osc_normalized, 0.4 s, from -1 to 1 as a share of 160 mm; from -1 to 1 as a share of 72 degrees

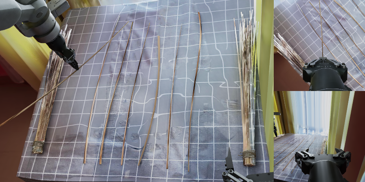R 300 -218 177, 96 15 -25, 16 -99 2, 102. L 589 303 86, 6 -2 -100, -62 -78 -2, 2. Camera -8 -197 869, 52 30 -80, 14 -96 -26

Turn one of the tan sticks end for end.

[0.000, 0.000, 0.000, 0.000, 0.000, 0.000, -1.00, 0.175, 0.004, -0.007, -0.008, -0.075, 0.386, 1.00]
